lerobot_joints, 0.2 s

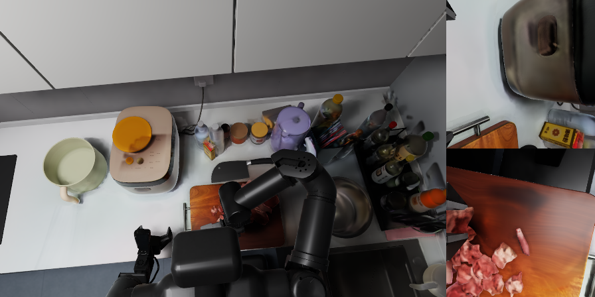R joints 84 -158 -57 -131 -92 62 -18, 215 -88 116, 0 0 -100, 98 21 0, 26. L joints 58 9 3 -142 4 27 -3, 256 229 110, 81 -12 -57, -15 -99 -1, 107. Camera 65 -45 1342, 38 -3 -93, -10 -99 -1
{"right_j1.pos": 83.9, "right_j2.pos": -158.0, "right_j3.pos": -56.9, "right_j4.pos": -130.6, "right_j5.pos": -92.0, "right_j6.pos": 62.0, "right_j7.pos": -18.1, "right_grip.pos": 24, "left_j1.pos": 57.9, "left_j2.pos": 9.3, "left_j3.pos": 2.9, "left_j4.pos": -142.3, "left_j5.pos": 4.1, "left_j6.pos": 27.3, "left_j7.pos": -3.0, "left_grip.pos": 100}

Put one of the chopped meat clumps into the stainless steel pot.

{"right_j1.pos": 80.5, "right_j2.pos": -151.0, "right_j3.pos": -54.5, "right_j4.pos": -136.1, "right_j5.pos": -87.1, "right_j6.pos": 62.4, "right_j7.pos": -14.3, "right_grip.pos": 22, "left_j1.pos": 57.9, "left_j2.pos": 9.3, "left_j3.pos": 2.9, "left_j4.pos": -142.3, "left_j5.pos": 4.1, "left_j6.pos": 27.3, "left_j7.pos": -3.0, "left_grip.pos": 100}
